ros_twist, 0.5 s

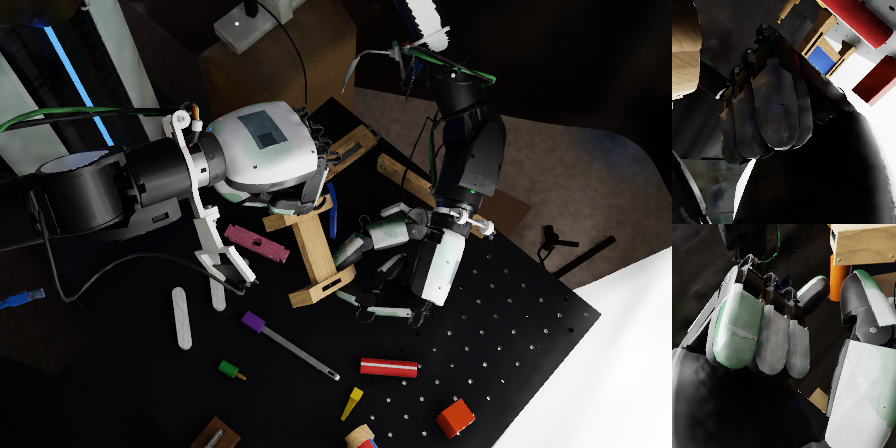R 365 21 219, -28 39 -88, -43 -87 -25, 10, tips 39 89 67, 39 54 72, 24 75 5, 40 72 -8, 55 70 -20. L 460 10 126, -53 -82 22, 74 -58 -35, 14, tips 17 -92 80, 18 -50 80, 14 -73 18, 31 -73 7, 48 -74 -3. Camera 647 -201 913, -28 30 -91, 73 68 0

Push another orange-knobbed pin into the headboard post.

right_twist: {linear: {x: 0.009, y: -0.001, z: -0.005}, angular: {x: 0.00, y: 0.00, z: 0.00}}
right_gripper: {position: 0.001}
right_thumb: {thumb_x: 0.000, thumb_y: 0.000, thumb_z: 0.000}
right_index: {index_x: 0.000, index_y: 0.000, index_z: 0.000}
right_middle: {middle_x: 0.000, middle_y: 0.000, middle_z: 0.000}
right_ring: {ring_x: 0.000, ring_y: 0.000, ring_z: 0.000}
right_little: {little_x: 0.000, little_y: 0.000, little_z: 0.000}
left_twist: {linear: {x: 0.000, y: 0.000, z: 0.000}, angular: {x: 0.00, y: 0.00, z: 0.00}}
left_gripper: {position: 0.000}
left_thumb: {thumb_x: 0.000, thumb_y: 0.000, thumb_z: 0.000}
left_index: {index_x: 0.000, index_y: 0.000, index_z: 0.000}
left_middle: {middle_x: 0.000, middle_y: 0.000, middle_z: 0.000}
left_ring: {ring_x: 0.000, ring_y: 0.000, ring_z: 0.000}
left_little: {little_x: 0.000, little_y: 0.000, little_z: 0.000}
